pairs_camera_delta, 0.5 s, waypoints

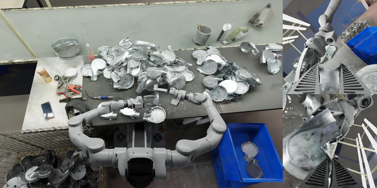R 128 -36 1385, -91 -23 33, -25 -31 -92, 8. L 118 57 1362, 97 -10 24, 5 98 20, 58. Camera 1402, 2 -47 -88

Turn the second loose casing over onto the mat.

R: position x=+0 y=+0 z=+0 rotation rx=+0.1 ry=+0.1 rz=-0.1 grip=+23 | L: position x=+0 y=+0 z=-1 grip=-41
